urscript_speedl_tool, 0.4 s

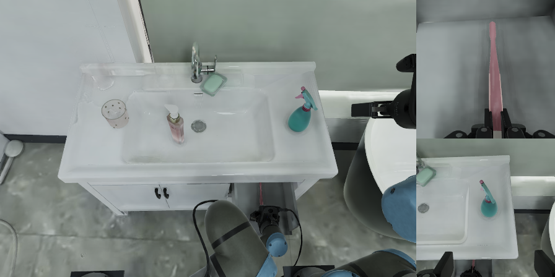R 380 541 351, -2 86 51, 100 2 2, 87. L 265 1322 304, 2 79 61, 100 0 -5, 11. Camera 972, 1 89 46, 100 -1 0

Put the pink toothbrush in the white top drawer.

speedl(in_tool([0.000, 0.000, 0.000, 0.00, 0.00, 0.00]), a=5) # right
rq_move(0) # right
speedl(in_tool([-0.006, 0.001, 0.007, -0.01, 0.00, 0.01]), a=5) # left
rq_move(247) # left
